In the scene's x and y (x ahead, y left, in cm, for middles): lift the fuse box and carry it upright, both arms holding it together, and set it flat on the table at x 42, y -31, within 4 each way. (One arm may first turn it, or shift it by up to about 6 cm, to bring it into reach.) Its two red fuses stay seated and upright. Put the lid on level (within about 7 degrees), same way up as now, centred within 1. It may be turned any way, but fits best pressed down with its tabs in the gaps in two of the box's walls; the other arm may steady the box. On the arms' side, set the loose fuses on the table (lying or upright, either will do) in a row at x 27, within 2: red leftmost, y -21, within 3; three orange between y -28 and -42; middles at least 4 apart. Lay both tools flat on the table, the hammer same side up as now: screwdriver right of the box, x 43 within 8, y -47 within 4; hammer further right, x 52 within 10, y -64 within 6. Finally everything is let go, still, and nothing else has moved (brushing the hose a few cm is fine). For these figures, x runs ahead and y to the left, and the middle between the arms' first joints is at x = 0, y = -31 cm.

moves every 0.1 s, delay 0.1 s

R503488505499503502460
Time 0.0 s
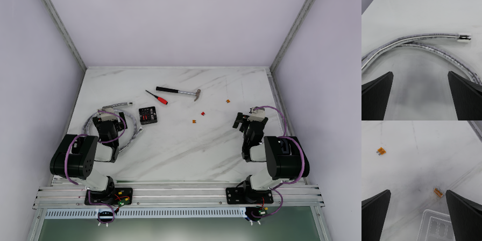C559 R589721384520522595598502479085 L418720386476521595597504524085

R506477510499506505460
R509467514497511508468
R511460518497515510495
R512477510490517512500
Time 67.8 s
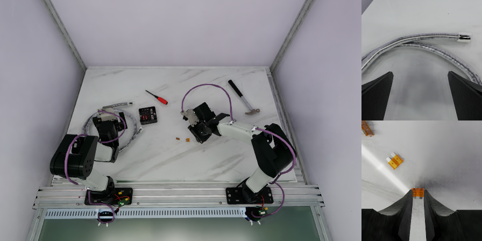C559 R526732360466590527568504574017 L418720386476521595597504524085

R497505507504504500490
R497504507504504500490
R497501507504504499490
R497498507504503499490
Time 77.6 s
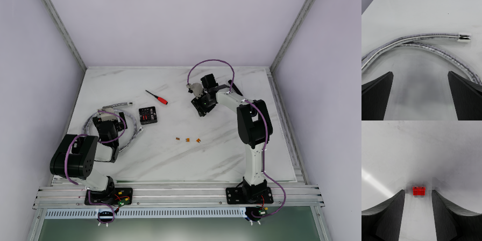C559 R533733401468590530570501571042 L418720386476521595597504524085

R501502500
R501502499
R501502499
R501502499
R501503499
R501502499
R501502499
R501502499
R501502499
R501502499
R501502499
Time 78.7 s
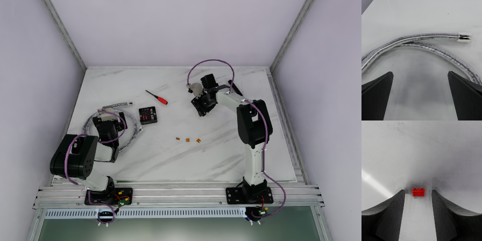C559 R533733401468590531570500571042 L418720386476521595597504524085

R501502499
hold
hold
hold
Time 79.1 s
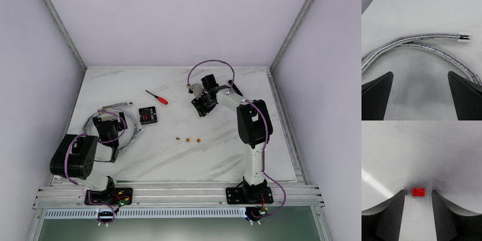C559 R534734401467590530570501572042 L418720386476521595597504524085

R500500500500500500460
R500500499500500500460
R500500499500500500471
R500500499500500500483
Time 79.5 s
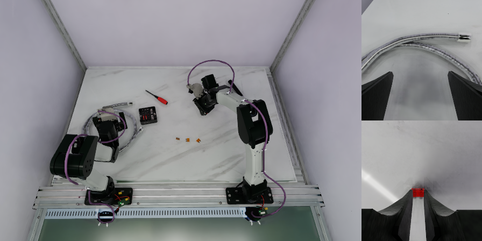C559 R534734401467589531569501572017 L418720386476521595597504524085

R500500499500500500483
R500500499500500500483
R499491504503500501490
R497481509505500502490
R496463510507500503490
R496444512508500503490
R493426509508502503490
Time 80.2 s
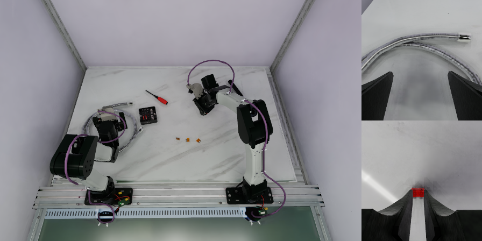C559 R533734401467589531569501572017 L418720386476521595597504524085

R493429508508502503490
R492422500507503503490
R486441485504504502490
R476454474500506501490
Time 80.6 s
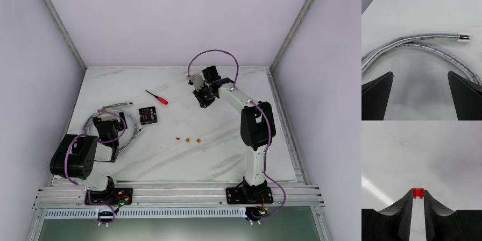C559 R532719404465586537570498572017 L418720386476521595597504524085

R467464466500507501490
R462472464499508501490
R464478465500509501490
R468483466500511500490
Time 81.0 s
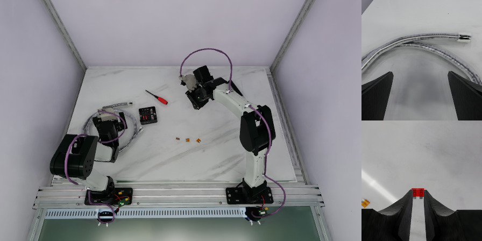C559 R521713396464586536570499571017 L418720386476521595597504524085

R480486476500510500490
R477482480502510501490
R473479483503511502490
R466478480504511503490
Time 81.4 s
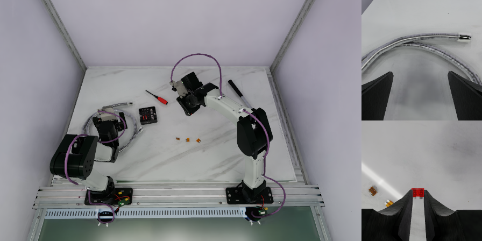C559 R512714388466588534573501568017 L418720386476521595597504524085

R470477484504509503490
R469480484503509503490
R469482487503510502490
R464484485503511502490
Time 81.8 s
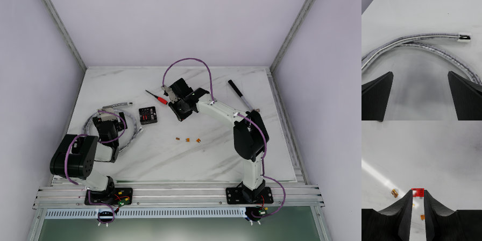C559 R502714381467588535575502566017 L418720386476521595597504524085

R469487488503509501490
R469495483501509500490
R472499482500510499490
R467498480500511498490
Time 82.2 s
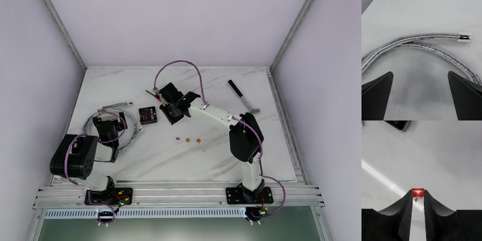C559 R492713376467587537577503563017 L418720386476521595597504524085

R473495483501510499490
R472497482501510499490
R475501483501511499490
R473503484502511500490
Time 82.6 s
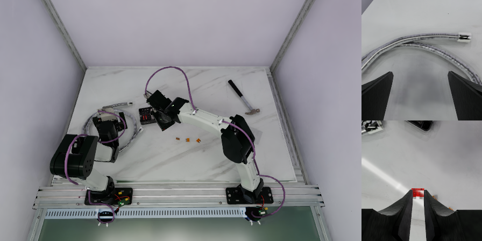C559 R483715369469588536580503560017 L418720386476521595597504524085

R480516486502510499490
R489523489501509498490
R496526496502509498490
R500521501502509498490
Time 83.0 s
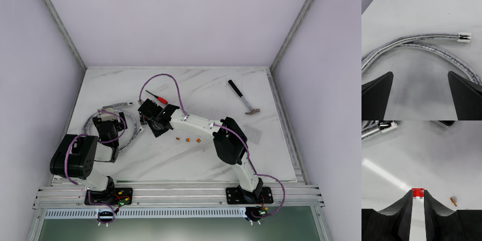C559 R477721363472589536582503557018 L418720386476521595597504524085

R501519502503507498490
R499514502503506499490
R499513501504505499490
R500512501503505499490
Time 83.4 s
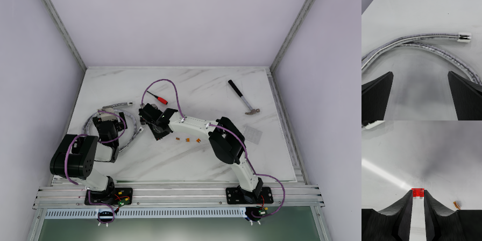C559 R478727363475590536585502553018 L418720386476521595597504524085

R500511500503504499490
R500509501503504499490
R499505501503504499490
R498505502503504500490
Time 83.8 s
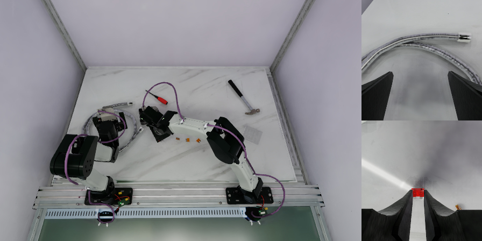C559 R479731362476590535585502553018 L418720386476521595597504524085

R498506502504504500490
R498508502503503499490
R498506502503503499490
R497503502504503499490
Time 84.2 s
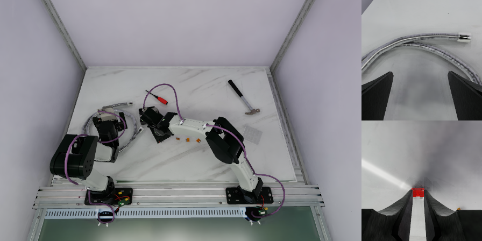C559 R479734362476590535585502552018 L418720386476521595597504524085

R498500502504503499490
R498500502503503499490
R499501501503503499490
R499501501503503499490
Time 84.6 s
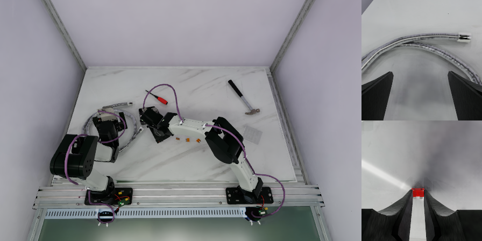C559 R479734362476590536585502552018 L418720386476521595597504524085

R498495502504503500539
R498489502504503501539
R493469505507503505536
R489450508509503509500
R489429508510503510500
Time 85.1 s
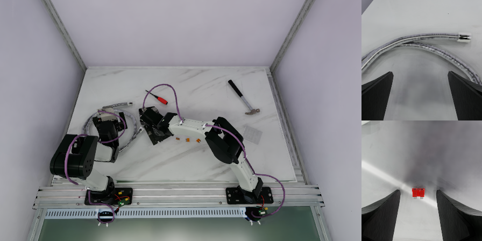C559 R478734363475590536585502552055 L418720386476521595597504524085

R488410508510503510500
R489417508509503509500
R494420521513499510500
R504431530515495509500
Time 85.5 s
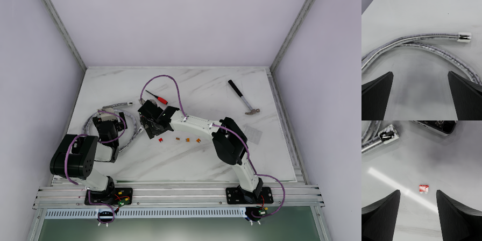C559 R474718365467585541585507553055 L418720386476521595597504524085

R508448542515493508500
R504457552516492509500
R498463555516492511500
R493469553516490511500
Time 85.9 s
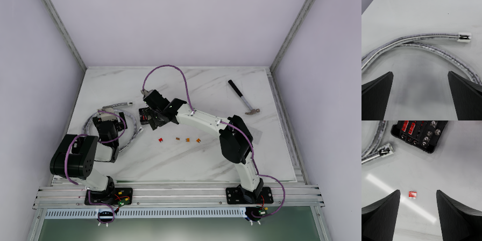C559 R477711376462580546581506558055 L418720386476521595597504524085

R489476551516489511500
R488483550515489510500
R488488553514490509500
R489490554514490509500
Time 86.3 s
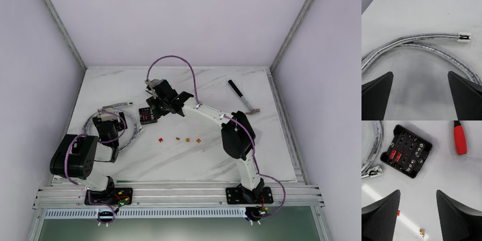C559 R478709389452572550576505565055 L418720386476521595597504524085

R488485552514490509500
R488478552516490511500
R487473554517489512500
R487473547516490511500
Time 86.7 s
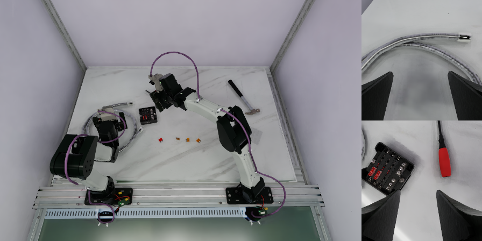C559 R479713403445566551571504571055 L418720386476521595597504524085

R488477547515491511500
R489480544514491510500
R488480534512492508500
R490486530511494507500
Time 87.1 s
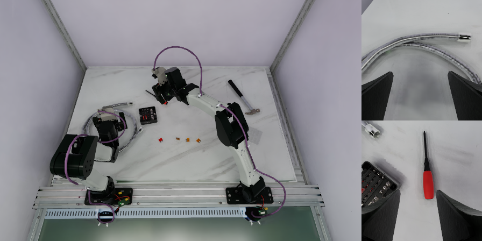C559 R478713416437558552565503576055 L418720386476521595597504524085

R491489524509495506500
R490487519509496506500
R491491514507497505500
R493492510506498504500
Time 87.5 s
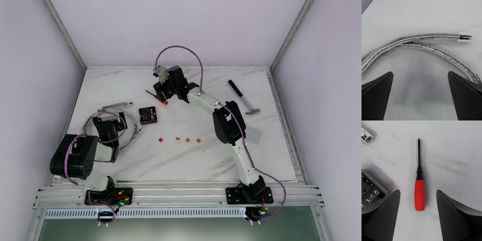C559 R478716421433555551561502579055 L418720386476521595597504524085

R494492508505499504500
R495496506504500503500
R497500505503500502500
R499504503501500501500
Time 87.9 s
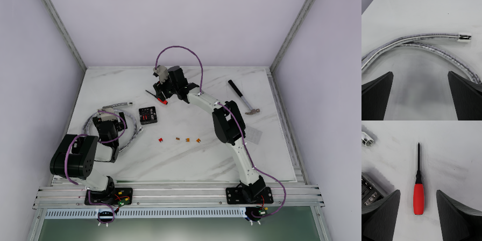C559 R477715422431552551560501580055 L418720386476521595597504524085

R500506502
R500505501500500500500
R500504501
R499500502
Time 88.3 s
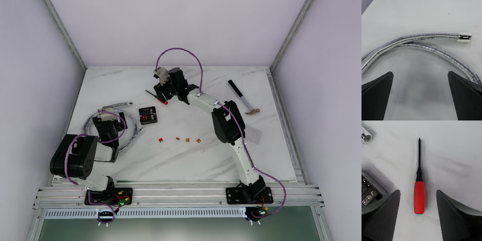C559 R477718421432553550560502580055 L418720386476521595597504524085

R499498503
R499497503
R498495504
R498495504
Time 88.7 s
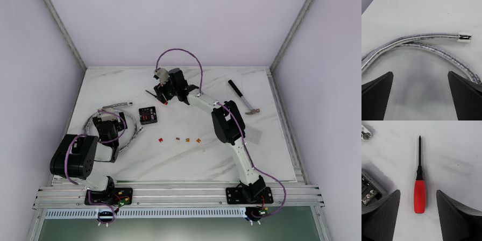C559 R478719421432554550560502580055 L418720386476521595597504524085

R498496504
R498495504
R498496504
R498495504
R498495504
R498495504
R498495504
R498495504
R498495504
R498496504
R498496503
R499496503
R499495502
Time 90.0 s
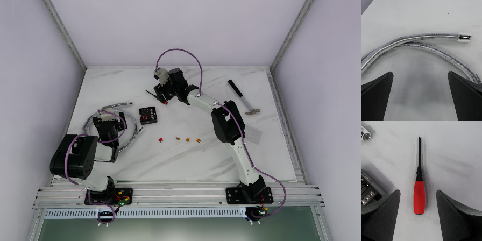C559 R477719421432553550560502580055 L418720386476521595597504524085

R499495502
R499495502
R499495502
R499496502
R499495502
R499495502
R499495502
R500504502
R500513501
R501521501
R502528499
R503526499
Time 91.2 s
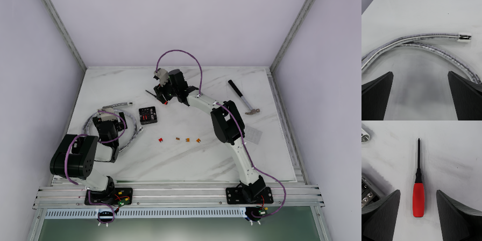C559 R477721422431552551560501580055 L418720386476521595597504524085

R502521499
R501514500
R501510501
R501511500
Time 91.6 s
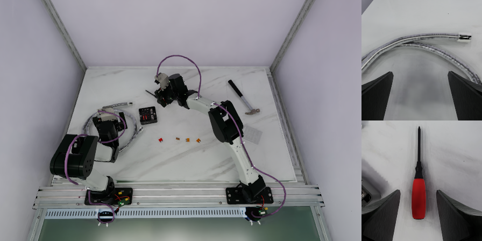C559 R477728421431552550560501580055 L418720386476521595597504524085

R502511499
R502513499
R502513499
R502513499
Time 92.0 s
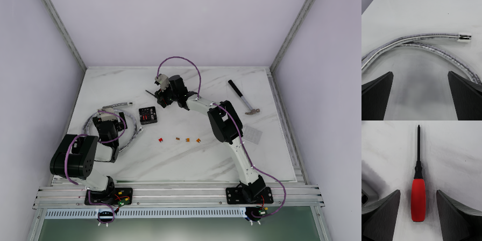C559 R477729422431551551560501580055 L418720386476521595597504524085

R502511499
R502508499
R502505499
R502503499
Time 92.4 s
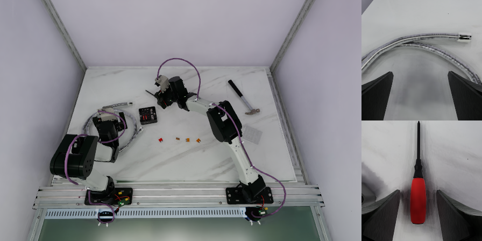C559 R477732422431552551560501580055 L418720386476521595597504524085

R502503499
R502504499
R502503499
R502503499
R502504498
R502504499
R502504498
R502503499
R502503499
R502503499
R502503499
R502503499
R502503499
R501502499
hold
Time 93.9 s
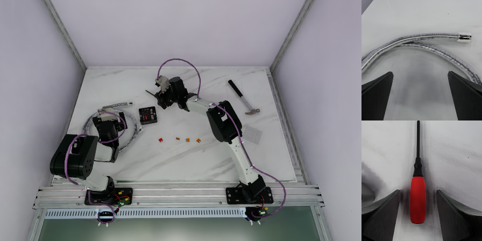C559 R477732421431552551560501580055 L418720386476521595597504524085

hold
R500500499500500499460
R500500499500500499460
R501501499500500499460
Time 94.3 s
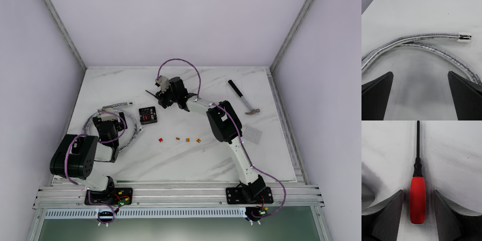C559 R477732422431552551560501580034 L418720386476521595597504524085

R501500499499500500478
R501501499499501500478
R501501499499500499478
R498487502502500501490
R496474505504501503490
R496459505505500503490
R497443504505501503490
R504429500504505503490
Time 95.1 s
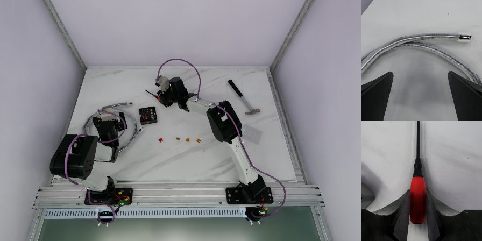C559 R477732422431552551560501580023 L418720386476521595597504524085

R511416496504509503490
R509417498505508504490
R505429499505507505490
R516451494503509504490
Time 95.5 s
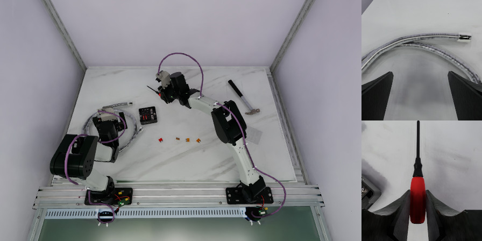C559 R480720421433551555563499578023 L418720386476521595597504524085

R529471487500513502490
R540475482499517502490
R541463486503519505490
R541451493508520508490
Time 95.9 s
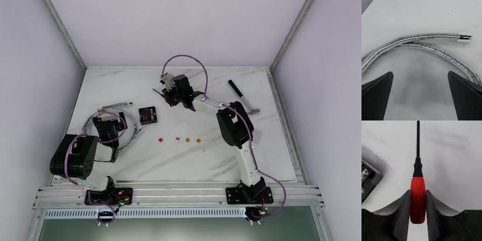C559 R488722414441557556569500572023 L418720386476521595597504524085

R541449497510521509490
R542454497510521508490
R542460496509521508490
R542465494508521507490
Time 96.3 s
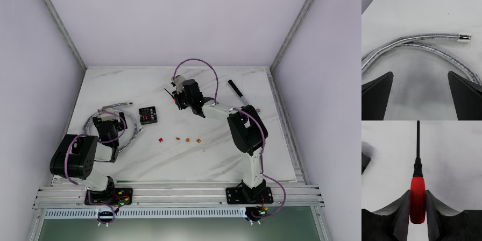C559 R502718409450556567580499560023 L418720386476521595597504524085

R543466494507521507490
R543465494508521507490
R544466494508521507490
R544467493508521507490
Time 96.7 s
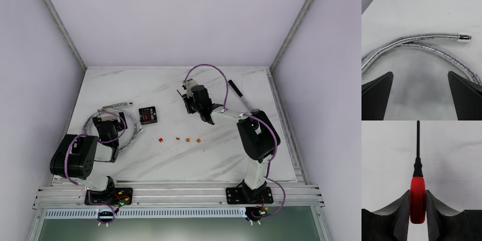C559 R516718403462555574589498546023 L418720386476521595597504524085

R545469493508522507490
R545471493507522506490
R545477492507522506490
R545482492507522505490
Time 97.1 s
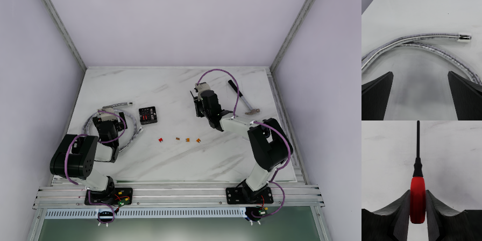C559 R529716398475554580595498531023 L418720386476521595597504524085

R540486493507520505490
R530499497506519504490
R520506501506517504490
R513511504505515504490
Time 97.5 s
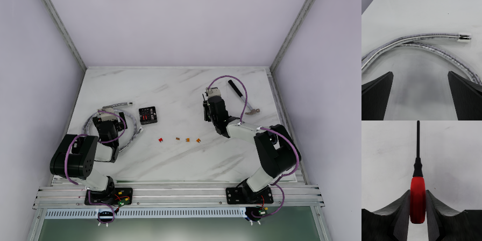C559 R540719394488554583599498516023 L418720386476521595597504524085

R508507506505512504490
R505509506504510503490
R502506506504508503490
R501505507504507503490
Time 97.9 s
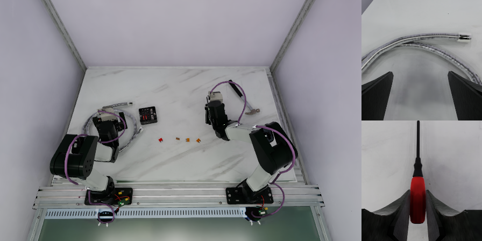C559 R544725393495554584600498507023 L418720386476521595597504524085

R501506506503507502490
R500504505503506502490
R500502504503506502490
R499499504503505502490
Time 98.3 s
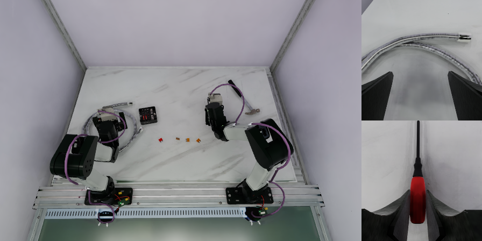C559 R544730394498554584600497504023 L418720386476521595597504524085

R498499504503504502490
R498500504504504502490
R497502503504503502490
R498500503503503502490
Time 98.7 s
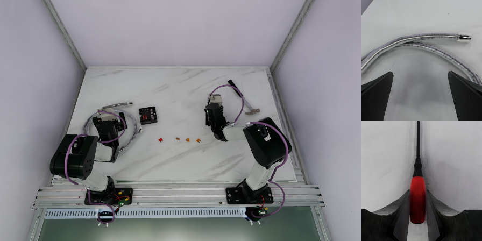C559 R545732394499554584600497503023 L418720386476521595597504524085

R497497503503503502490
R497495503503503502490
R497495503503503502490
R497495503503503502490
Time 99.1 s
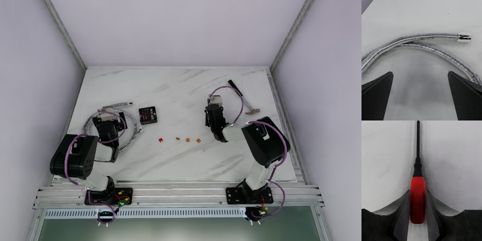C559 R545732394499554584600498503023 L418720386476521595597504524085

R497495503502503502490
R497495502502503502490
R497495502502503502490
R497495502502503502490
R497495502502503502490
R498495502502503502490
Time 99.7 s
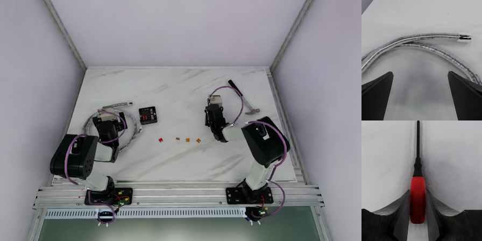C559 R545732394499554584600498503023 L418720386476521595597504524085

R498495502502502501490
R499495503502502501490
R499496503
R499496503
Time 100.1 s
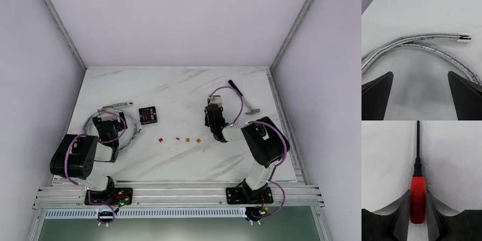C559 R544732394499553585600499502023 L418720386476521595597504524085

R498496503
R498496503
R498496503
R498496503
R499496503
R499496503
R499496503
R499496503
R499496503
R499496503
R499496503
R499495502502500501514 L500485503502500500460
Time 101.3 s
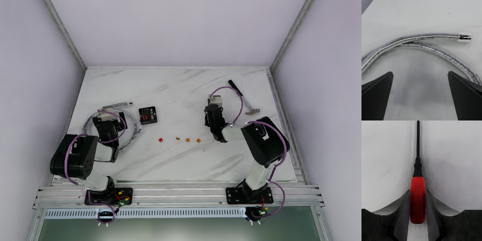C559 R544732394500553585600499501023 L418720386476521595597504524085

R499494502502500501512 L500470506505500500460
R498493501502500501511 L501464507506500500460
R498480503505500503500 L504450510505500499484
R497466504508500504500 L507449508501500498488
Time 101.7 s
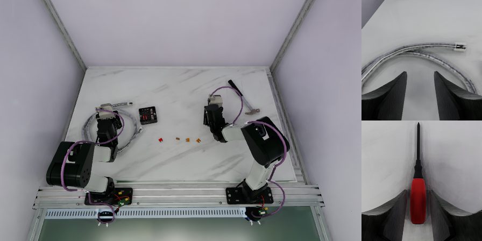C559 R544731395500552586600499500034 L418712387476516596597503524038

R496451506509500505500 L512463504494501497500
R495440507510500505500 L515479500488501496500
R495440507508500504500 L516503496481500496500
R493444504505496502500 L516519495477500496500
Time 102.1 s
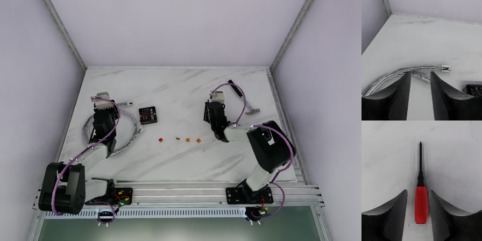C559 R543720397498544590600504500034 L422695390478512597598499522031

R492450499502492500500 L517520495477500496500
R490453494500489498500 L517516496479499496500
R477463491499485498500 L517515497480499496500
R464474488499482497500 L518519497480499496500
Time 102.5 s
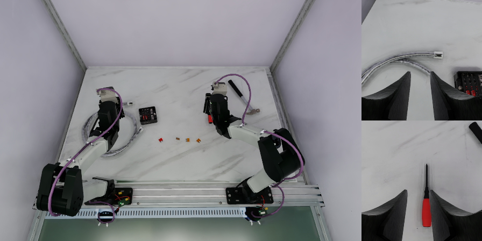C559 R541704399494537593600507503034 L428698390481530594598500520031

R454486485498479496500 L517522495479498497500
R450499483497479495500 L517519495480498497500
R451504486498480495500 L516513495482498497500
R451509488498481495500 L515509495483498497500
